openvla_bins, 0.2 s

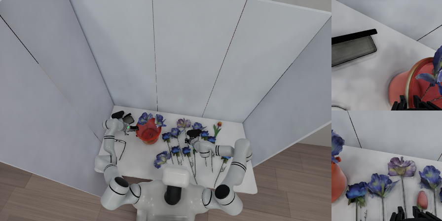R 172 215 1313, -15 -3 99, 98 -10 15, 24. L -224 144 1324, 32 19 93, 92 -29 -26, 21. Camera 1361, 1 -53 -85

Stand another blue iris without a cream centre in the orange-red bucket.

164 122 143 123 153 135 76 128 128 128 128 128 128 0
